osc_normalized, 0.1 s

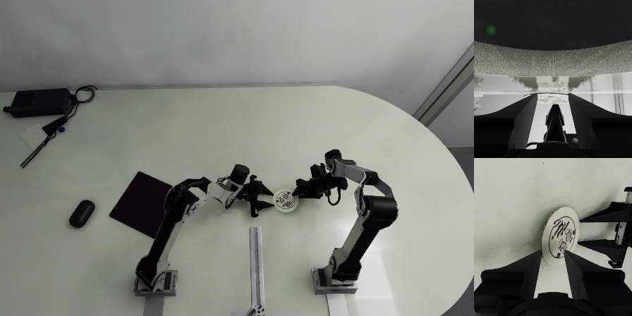R 295 -212 43, 3 57 -82, 0 82 57, 31. L 291 -114 11, -1 -87 -49, 100 -2 1, 43. Camera -150 47 1004, 54 -3 -84, -2 -100 2

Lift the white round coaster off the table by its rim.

[0.002, 0.009, 0.044, 0.108, 0.000, -0.003, 0.32, 0.000, 0.000, 0.000, 0.000, 0.000, 0.000, 0.05]
